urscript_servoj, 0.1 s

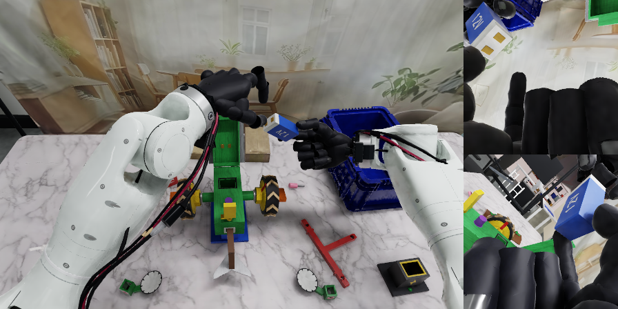R joints -54 -63 75 -59 26 43 67, 529 -138 306, 4 77 63, -16 -62 77, 34, tips -19 -134 199, -8 -173 193, -30 -137 94, -13 -136 82, 2 -128 80. L joints 60 -78 -59 -105 55 11 -32, 526 -67 367, 3 -75 -66, 98 -10 16, 38, tips -39 142 188, -27 181 184, -29 139 86, -18 136 76, 1 130 70. Camera 86 -10 715, 68 0 -73, -1 -100 0
servoj([-0.9447, -1.1035, 1.3127, -1.0343, 0.4594, 0.7538, 1.1763]) # right
rq_move(160) # right
set_thumb([-0.019, -0.134, 0.199]) # right
set_index([-0.008, -0.173, 0.193]) # right
set_middle([-0.030, -0.137, 0.094]) # right
set_ring([-0.013, -0.136, 0.082]) # right
set_little([0.002, -0.128, 0.080]) # right
servoj([1.0403, -1.3674, -1.0297, -1.8256, 0.9623, 0.1998, -0.5543]) # left
rq_move(152) # left
set_thumb([-0.039, 0.142, 0.188]) # left
set_index([-0.027, 0.181, 0.184]) # left
set_middle([-0.029, 0.139, 0.086]) # left
set_ring([-0.018, 0.136, 0.076]) # left
set_little([0.001, 0.130, 0.070]) # left

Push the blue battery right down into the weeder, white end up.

servoj([-0.9823, -1.1465, 1.3568, -1.0159, 0.4983, 0.7546, 1.1441]) # right
rq_move(184) # right
set_thumb([-0.020, -0.134, 0.199]) # right
rq_move(143) # left
set_thumb([-0.038, 0.143, 0.188]) # left
set_index([-0.026, 0.180, 0.184]) # left
